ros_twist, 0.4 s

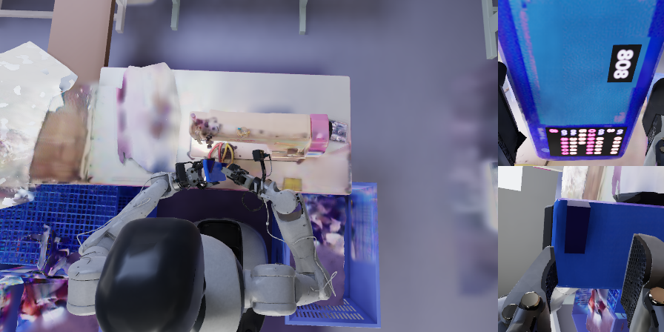R 349 -80 239, 44 88 -19, 17 -29 -94, 45. L 350 -31 165, 25 -93 28, -96 -27 -2, 82. Camera 221 -167 1245, 14 1 -99, 4 -100 0

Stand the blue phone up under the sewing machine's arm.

right_twist: {linear: {x: 0.008, y: -0.013, z: -0.112}, angular: {x: -0.19, y: -0.39, z: -0.21}}
right_gripper: {position: 0.046}
left_twist: {linear: {x: -0.001, y: 0.033, z: -0.014}, angular: {x: -0.11, y: 0.49, z: 0.20}}
left_gripper: {position: 0.055}
